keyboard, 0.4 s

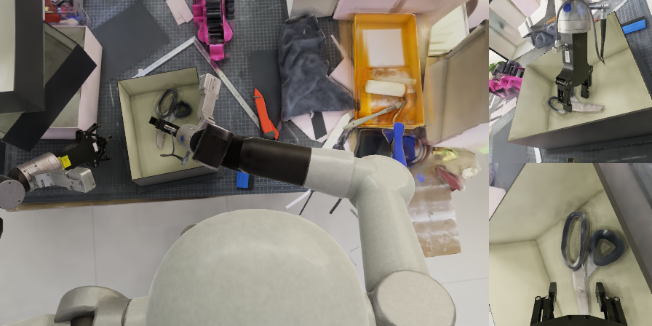R -198 1022 283, -52 76 38, 75 62 -22, 53. L -323 971 236, 61 58 54, 17 57 -80, 0. Camera 1062, 0 98 18, 100 0 0

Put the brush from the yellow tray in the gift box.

R> a2 r52 w10 i5 q3 j3
